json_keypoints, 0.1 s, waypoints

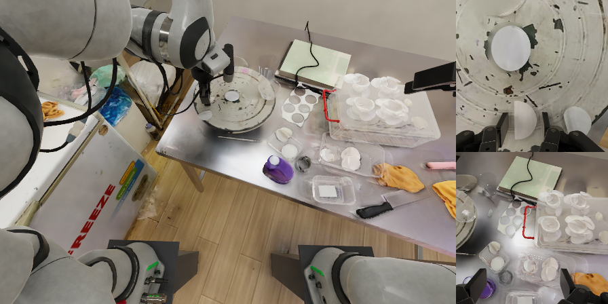R 350 -365 398, 49 1 -87, -3 -100 -4, 89. L 543 103 137, -1 0 -100, -100 -4 1, 45. Camera 74 9 701, 42 2 -91, 3 -100 -1
{"right": {"points": [290.4, -366.4, 502.3, 351.6, -310.3, 400.0, 347.8, -419.3, 396.1]}, "left": {"points": [543.9, 103.0, 256.6, 510.7, 101.4, 136.8, 575.8, 104.3, 136.4]}}

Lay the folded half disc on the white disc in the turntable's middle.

{"left": {"points": [542.5, 102.3, 253.5, 510.3, 101.9, 133.4, 575.0, 104.2, 133.5]}}
